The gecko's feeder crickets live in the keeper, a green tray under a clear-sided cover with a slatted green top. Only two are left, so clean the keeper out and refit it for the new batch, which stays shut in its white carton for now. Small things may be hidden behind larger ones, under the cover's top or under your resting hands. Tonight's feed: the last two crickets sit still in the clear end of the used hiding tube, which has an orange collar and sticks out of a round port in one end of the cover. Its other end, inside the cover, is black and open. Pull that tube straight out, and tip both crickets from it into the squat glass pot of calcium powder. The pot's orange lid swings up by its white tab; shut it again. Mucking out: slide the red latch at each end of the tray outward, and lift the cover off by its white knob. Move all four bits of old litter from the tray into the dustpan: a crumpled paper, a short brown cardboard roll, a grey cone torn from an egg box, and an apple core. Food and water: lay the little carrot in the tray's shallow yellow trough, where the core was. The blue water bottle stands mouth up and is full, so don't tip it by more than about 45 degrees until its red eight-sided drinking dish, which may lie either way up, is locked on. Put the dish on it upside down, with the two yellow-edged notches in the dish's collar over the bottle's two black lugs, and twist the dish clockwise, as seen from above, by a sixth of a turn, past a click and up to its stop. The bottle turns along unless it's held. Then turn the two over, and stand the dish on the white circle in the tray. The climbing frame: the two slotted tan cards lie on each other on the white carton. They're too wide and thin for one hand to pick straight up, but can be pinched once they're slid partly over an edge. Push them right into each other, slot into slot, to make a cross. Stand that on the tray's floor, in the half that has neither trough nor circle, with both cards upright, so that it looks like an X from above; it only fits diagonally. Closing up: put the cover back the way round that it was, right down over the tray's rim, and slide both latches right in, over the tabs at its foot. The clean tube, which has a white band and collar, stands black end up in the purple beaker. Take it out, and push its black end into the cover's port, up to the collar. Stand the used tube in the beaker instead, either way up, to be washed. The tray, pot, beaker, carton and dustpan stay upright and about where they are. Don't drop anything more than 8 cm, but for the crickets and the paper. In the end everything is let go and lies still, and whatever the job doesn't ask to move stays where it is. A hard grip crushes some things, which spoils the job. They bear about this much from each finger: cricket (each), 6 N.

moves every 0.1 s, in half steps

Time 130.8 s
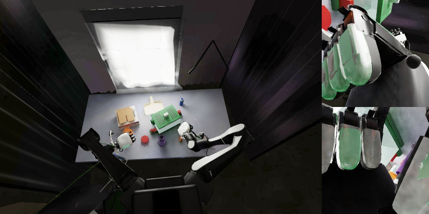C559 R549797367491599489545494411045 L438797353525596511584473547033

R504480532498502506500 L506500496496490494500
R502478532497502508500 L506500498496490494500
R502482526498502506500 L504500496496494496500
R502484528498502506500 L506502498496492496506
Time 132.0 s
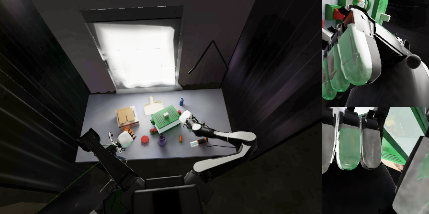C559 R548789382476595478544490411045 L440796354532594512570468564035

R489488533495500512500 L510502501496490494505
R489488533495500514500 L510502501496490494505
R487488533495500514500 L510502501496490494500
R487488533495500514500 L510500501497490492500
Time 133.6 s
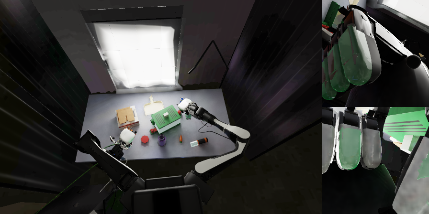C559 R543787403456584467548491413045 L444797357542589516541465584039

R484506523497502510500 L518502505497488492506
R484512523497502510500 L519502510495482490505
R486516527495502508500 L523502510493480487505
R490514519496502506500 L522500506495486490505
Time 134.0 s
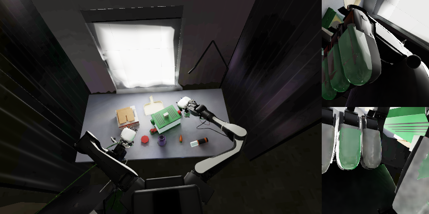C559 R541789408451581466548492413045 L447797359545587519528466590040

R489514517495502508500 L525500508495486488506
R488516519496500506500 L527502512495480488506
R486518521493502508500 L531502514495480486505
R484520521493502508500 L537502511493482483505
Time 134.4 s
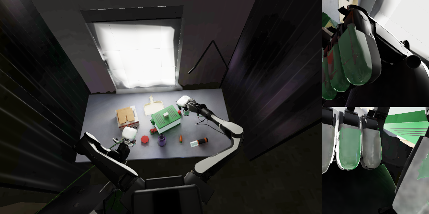C559 R539791412449579465548492413045 L450798362548585523513467594041

R484524519493502508500 L535504511493482485505
R483524519493502508500 L533502513495482488505
R485522515493502508500 L533502511497486488500
R485522517494500506500 L531500508497488488500
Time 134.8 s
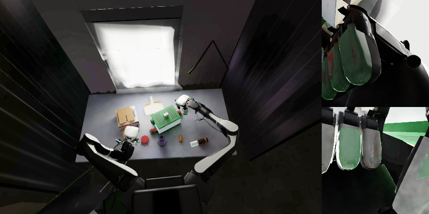C559 R538795415447576463548492413045 L453798364551582525501470595042

R483522517496500506500 L529502508497488490500
R482522521498500506500 L527500510497488490500
R481522519495500508500 L529500510497488490500
R483524519496500506500 L529502510497488490500
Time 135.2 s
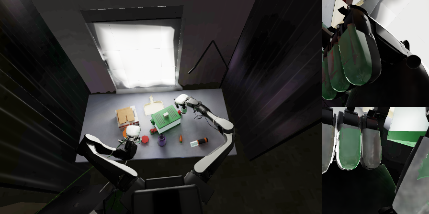C559 R535799420444573462549492413045 L457799367552580529489473596042

R487518513 L523500508499494492500
R490510503 L525502510497492492500
R494504498 L525504514497486492500
L533502519497484488500
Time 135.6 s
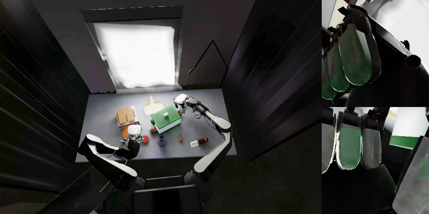C559 R534800421443573462549492413045 L460799368554578531480476595042

L537502519497484488500
L537502517497486490500
L537502515497488490500
L535502513497490490500
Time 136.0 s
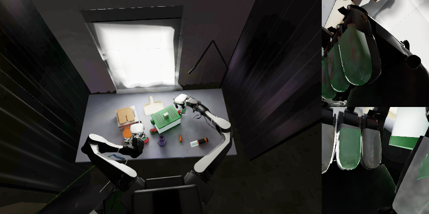C559 R534800421443573461549492413045 L465800371555576534470480593042

L529502512497490492500
L525502512498490494500
L523502512498490494500
L519502508498494496500
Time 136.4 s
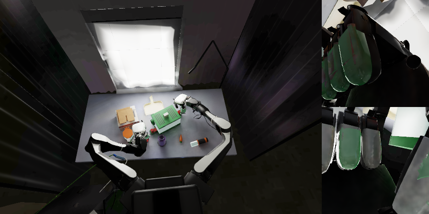C559 R534800421443573461549492413045 L469801373555575536463483591042

L517500507500496496500
L515500507500496496500
L513502507498494496500
L513502507498494496500
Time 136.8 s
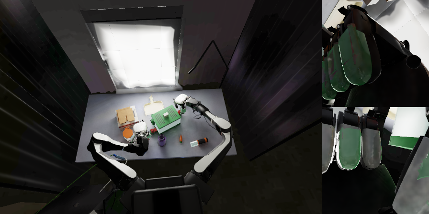C559 R534800421443573461549492413045 L471801374556574538459485590042

L513500507
L514500505498496498500
L512500505498496498500
L511500507500496496500
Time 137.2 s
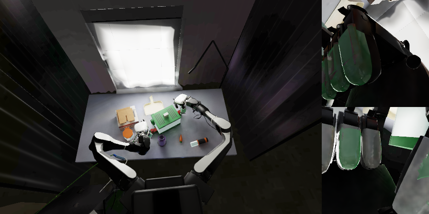C559 R534800421443573461549492413045 L473801375556574538457487589042

L511500507500496496500
L512502505498494498500
L512500505
L513500507500496496500
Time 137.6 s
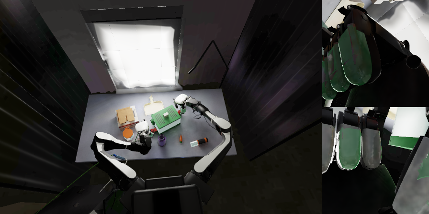C559 R534800421443573461549492413045 L475801375556573539454488588042

L514502505498496496500
L512502505498494498500
L510500505
L506498504
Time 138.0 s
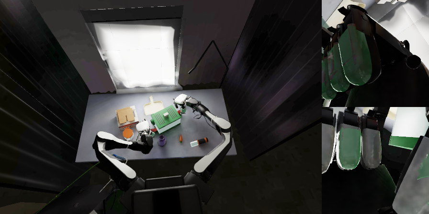C559 R534800421443573461549492413045 L477801376556572540451489587042

hold
hold
hold
R500510500 L502510504
R498518500 L506518506
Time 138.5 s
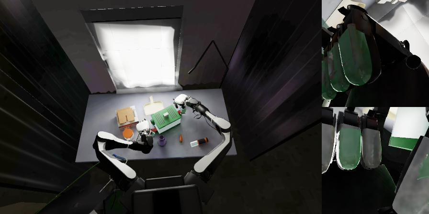C559 R534801421443573462549492413045 L477802377556572541451489586042

R498524498 L508524505
R498522498 L508522501498502498500
R498520496 L508520501
R500518496 L506518502
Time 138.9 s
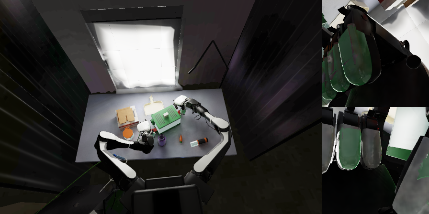C559 R534804421443573462549492413045 L477805377556572540451490586042

R500518498 L504518502
R500516498 L506516500
R500514498 L506514500
R500510498 L504510500
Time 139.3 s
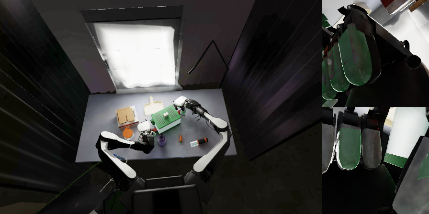C559 R534807420443573461549492413045 L478808378556572540451490586042

R500506500500502500460 L502506500500502500460
R500502500500502500460 L502504500500500500460
R500500500500500500464 L500502500500500500468
R502500500500500500484 L500502498500500500484
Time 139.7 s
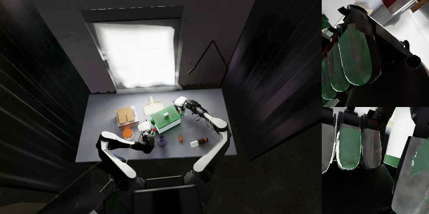C559 R534808420443572462549492413019 L478808378556572540451490587020

R502500502500500500484 L500502500500500500484
R502500500500500500484 L500502500500500500484
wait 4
R504500502 L496500498
R506500502 L494500496
R510500505 L490500493
R510500505 L489500493
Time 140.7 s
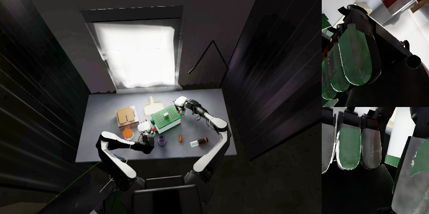C559 R534808421443572461549492413019 L478808378557571541451489587019

R510500505 L487500493
R508500505 L489498493
R510500505 L489498493
R511500507 L487498493
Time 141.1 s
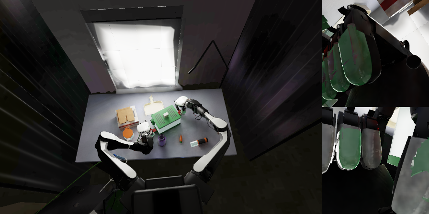C559 R536808421443572461549492413019 L477808377557571541451489587019

R511500507 L487498493
R511500507 L487498493
R512500505 L487498493
R508500505 L489498493
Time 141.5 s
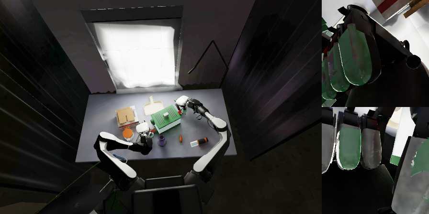C559 R537808422442572461549492413019 L475808376557571541451490587019

R506500502 L492498495
R504500502 L494498498
R504502502500500500523 L496498498500500502524
R504502502500500500523 L496498498500500502524
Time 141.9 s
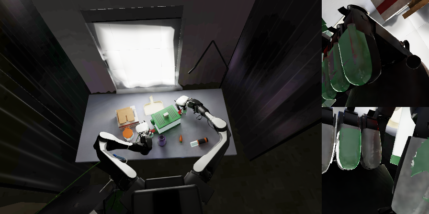C559 R537808422442572461549492413022 L475808376557572540452489587023

R504500502500502498519 L496498498500500502521
R500498500500502500511 L498498500500500500512
R498498500500500500508 L498498500500500500508
R498500500500500502506 L498498500500500500506
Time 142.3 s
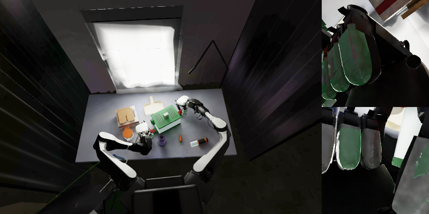C559 R538808423443573462548492413031 L474808376556572540452489587034

R498500500500500500506 L500498500500500500505
R498500500500500500505 L500500500500500500505
R500500500500500500505
R500500500500500500505
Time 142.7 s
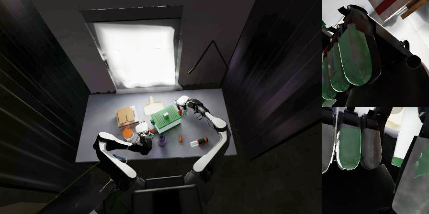C559 R538808422443572461548492413032 L474808376556572540452489587035

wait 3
R498488498 L498492500500500500510
R496476498 L494484500498500502510
R494466498 L490478499496500504509
R496464500 L490472503496500504506
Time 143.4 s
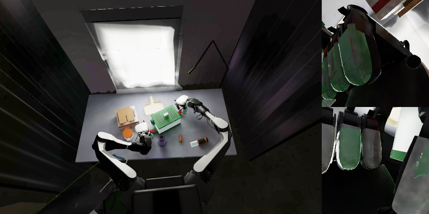C559 R537805421443572461549491413033 L473806375555575538452491587040

R498464500 L490472503496500502505
R498466500 L490472503498500502505
R498472502 L490476501498500502505
R496472500500500500506 L490478503496500504523
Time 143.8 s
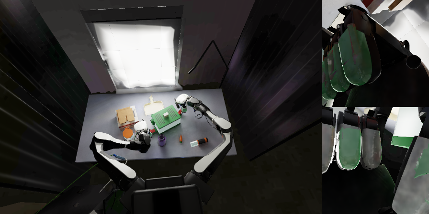C559 R536799421443572461548491413033 L472802375553577535453493588043

R494470498500500500506 L488480503494500504523
R492468497504498500505 L488478505494500504518
R490466497504498500505 L488478503492502503511
R490466495502500500505 L488478505492502503508
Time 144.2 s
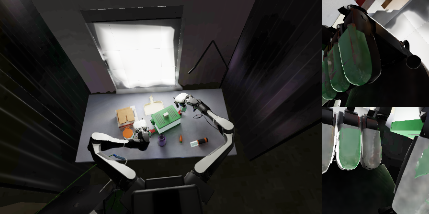C559 R534794420442571460548491413034 L470800375551581529454497589057

R492470497502498498505 L490478505494500504506
R490472495504498500507 L492484505498500502505
R489472493502498500507 L498490504500500498505
R487472491500498500507 L500496502500500498505
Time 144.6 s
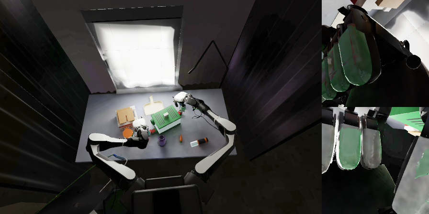C559 R532789418442571461548491413036 L468797375550582528454498589059

R487470493502498500506
R485470491502498500505
R489476491502498500505
R487478489502498498508
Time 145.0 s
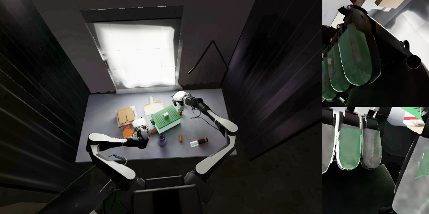C559 R530785417442571461549492413036 L468797375550582528454498589059

R483480487500498498508
R481480484502496498507
R477480484502498500506
R479480484500498500505
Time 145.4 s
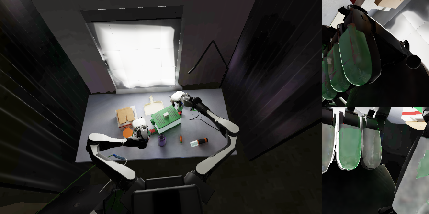C559 R526781414442571460548491413039 L468797375550582528454498589059

R481480484500498498505
R479482484500498498505
R477486484502498498505
R473490482502498500505
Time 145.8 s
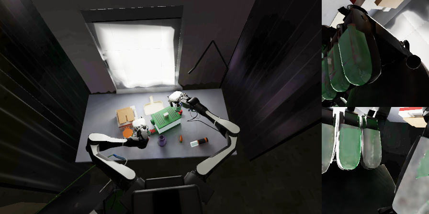C559 R522778412442571460548491413040 L468797375550582528454498589059

R473490480502498500505
R475490480502498498505
R477490482502498498505
R477490484500498498505
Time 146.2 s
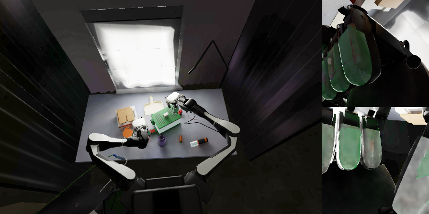C559 R517777408442571461548491413040 L468797375550582528454498589059

R483492489
R483494489
R481496486
R481496486
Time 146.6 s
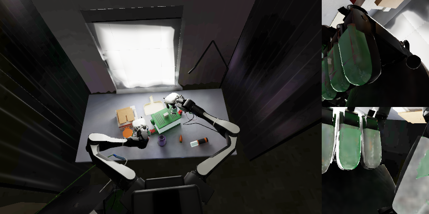C559 R515776406442572461548491413040 L468797375550582528454498589059

R483496487502498500500
R485496489
R487496489
R489496491
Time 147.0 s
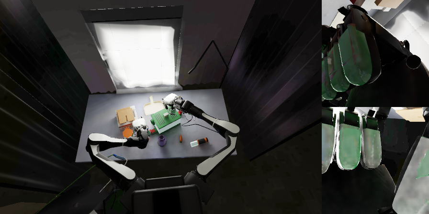C559 R512775404442572461548492413040 L468797375550582528454498589059

R489498491
R489498493
R489498493
R489498493
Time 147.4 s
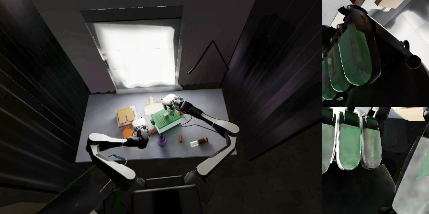C559 R510775403442572461548492413040 L468797375550582528454498589059

R489498493
R490498493
R490496493
R490496493502500500500
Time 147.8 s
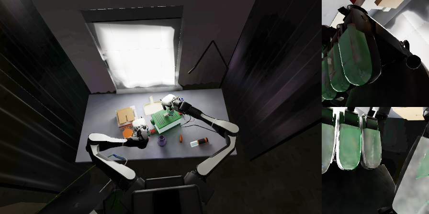C559 R509774402442572461548492413040 L468797375550582528454498589060

R489496493
R491498491
R491500491
R494500496
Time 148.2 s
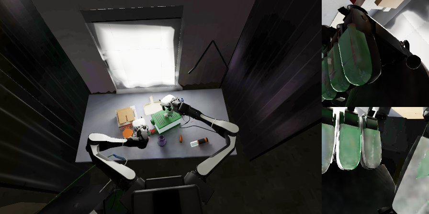C559 R508774401442572462548492412040 L468797375550582528454498589060

R496500498
hold
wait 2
R498506498
R498512498
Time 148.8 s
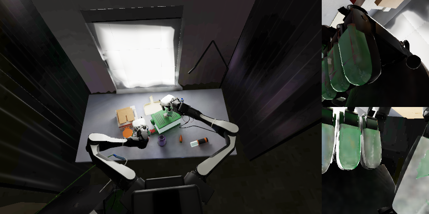C559 R507774401442572462548493412040 L468797375550582528454498589060

R500516498
R500518498
R500516500
R498514500
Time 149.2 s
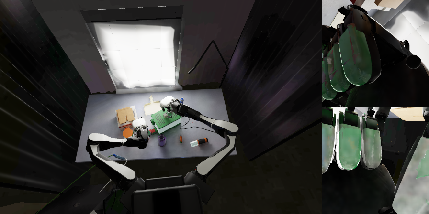C559 R507777400442572462548493413040 L468797375550582528454498589060

R498514500
R500510500
R500508500
R500508500
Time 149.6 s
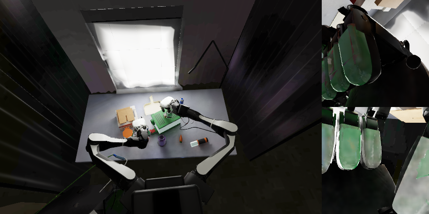C559 R506778400442572462548493413040 L468797375550582528454498589060

R500510498
R500512498
R500512498
R498512498
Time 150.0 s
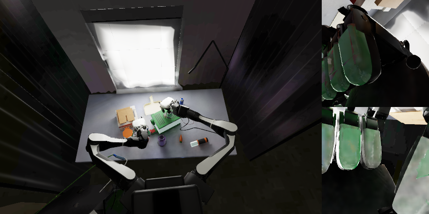C559 R506780400442572462548493413040 L468797375550582528454498589060

R498512498
R500512498
R500512500
R500508500
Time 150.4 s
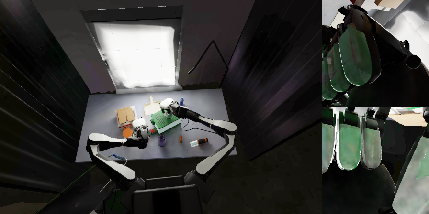C559 R506782400442572462548493413040 L468797375550582528454498589060

R500504500500500500460
R500502500500500502460
R500500500500498500470
R500500500500498500482
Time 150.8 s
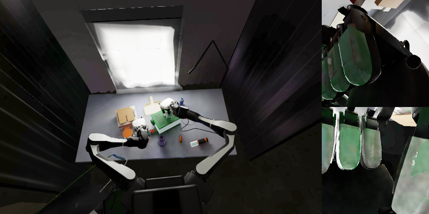C559 R506782400442572462548493413021 L468797375550582528454498589060

R498500500500500502482
R500500500500500500482
hold
hold
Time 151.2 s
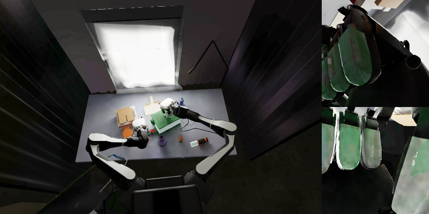C559 R506782400442572462549493413021 L468797375550582528454498589060

hold
hold
R497492508
R495484516
R493484513
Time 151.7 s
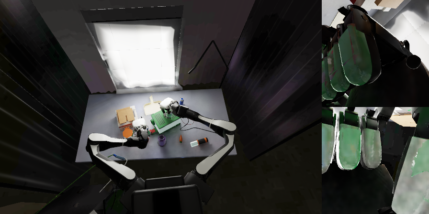C559 R506782400443572460549491413021 L468797375550582528454498589060

R495474510
R496464506
R494468506
R498466506504502504490
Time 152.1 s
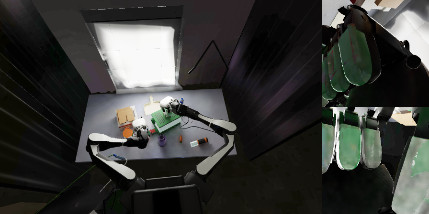C559 R507779401444573461548490413021 L468797375550582528454498589060

R500464504
R500456502
R498456504504500506490
R504462502502500506490
